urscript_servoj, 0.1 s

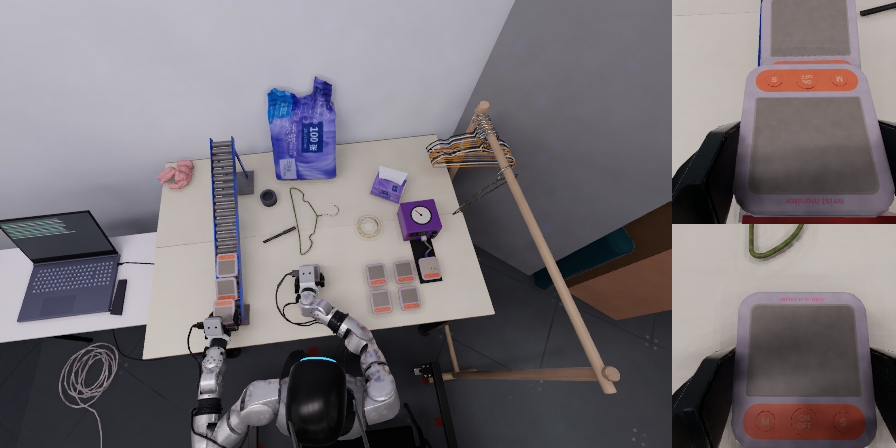R joints -57 6 52 36 72 21 -60, 374 76 23, 75 6 -66, 9 -100 1, 70. L joints 39 46 25 -24 -52 16 -2, 224 342 79, 90 13 -42, 13 -99 -1, 70. Camera 57 -45 1145, 42 3 -91, 4 -100 -2
servoj([-0.9983, 0.1133, 0.9053, 0.6300, 1.2487, 0.3638, -1.0418]) # right
rq_move(40) # right
servoj([0.6806, 0.7963, 0.4444, -0.4247, -0.9143, 0.2728, -0.0276]) # left
rq_move(39) # left

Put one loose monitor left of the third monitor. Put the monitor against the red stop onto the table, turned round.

servoj([-0.9628, -0.0565, 0.8597, 0.3359, 1.3308, 0.4805, -1.1397]) # right
rq_move(79) # right
servoj([0.7689, 0.8432, 0.5812, -0.6196, -1.0688, 0.3750, 0.0764]) # left
rq_move(79) # left
